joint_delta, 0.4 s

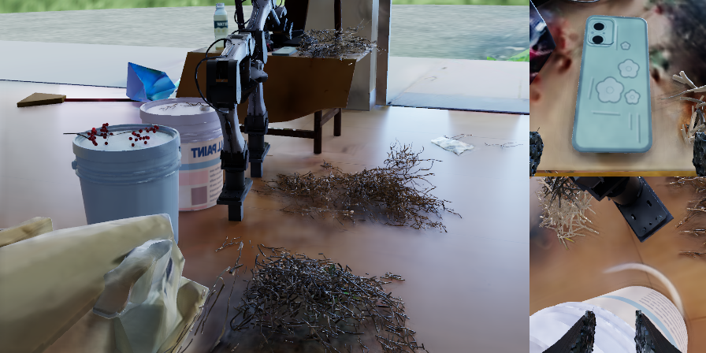R joints 88 60 73 -70 -9 42, -20 21 353, -14 54 -83, 71 -53 -46, 28. L joints 84 83 117 -77 7 2, 52 552 501, 20 71 -67, 97 -22 5, 93. Camera 388 -2210 820, -14 94 -32, 99 14 -1

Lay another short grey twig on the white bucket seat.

R314486509355419397501 L500500500500500500501
